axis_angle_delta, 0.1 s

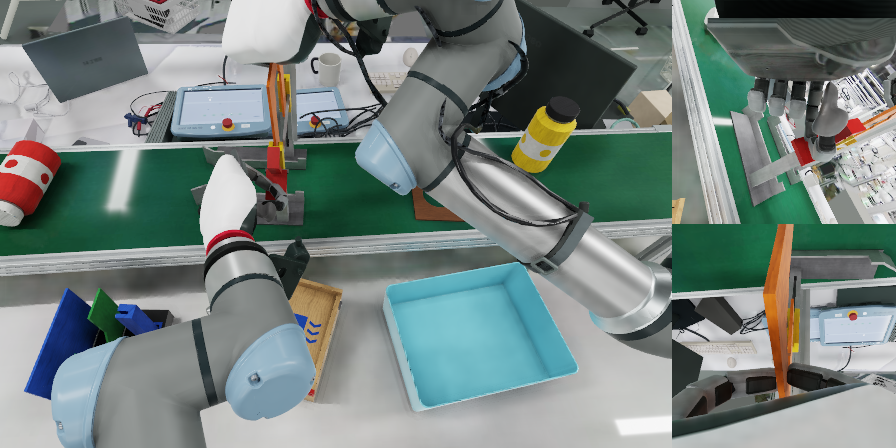R 722 64 467, 48 -11 -87, 8 99 -8, 3, tips -25 111 199, -22 129 203, -33 93 138, -54 91 136, -77 93 132. L 586 71 332, 63 -59 -50, 69 73 0, 0, tips 4 121 187, 7 136 191, 21 107 130, 41 110 127, 63 116 119. Camera 182 11 825, 56 -6 -83, -4 -100 5

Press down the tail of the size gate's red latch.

right position: 0.2 -0.1 -1.3; rotation: -0.02 -0.83 -0.56 0.2; gripper: 0.0; thumb: 0.0 -0.1 0.0; index: 0.0 0.0 0.0; middle: 0.0 0.0 0.0; ring: 0.0 0.0 0.0
left thumb: 0.0 0.0 0.0; index: 0.0 -0.1 0.0; middle: 0.0 0.0 0.0; ring: 0.0 0.0 0.0; little: 0.0 0.0 0.0
